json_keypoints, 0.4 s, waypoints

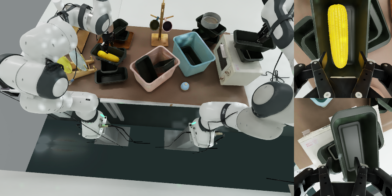R 425 -611 379, 21 -9 -97, 91 -34 23, 51. L 418 303 219, 3 12 -99, 93 -37 -2, 68. Camera -272 -10 951, 41 3 -91, 8 -100 1
{"right": {"points": [400.2, -600.8, 495.4, 392.7, -599.3, 370.5, 457.8, -623.3, 386.6]}, "left": {"points": [414.6, 288.4, 338.4, 458.4, 287.2, 218.4, 377.0, 319.6, 220.4]}}

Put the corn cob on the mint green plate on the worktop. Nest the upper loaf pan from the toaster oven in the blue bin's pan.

{"right": {"points": [384.4, -617.5, 483.0, 382.7, -617.5, 357.8, 450.0, -631.6, 377.3]}, "left": {"points": [405.3, 294.0, 328.7, 453.2, 299.8, 210.5, 370.3, 327.9, 210.6]}}
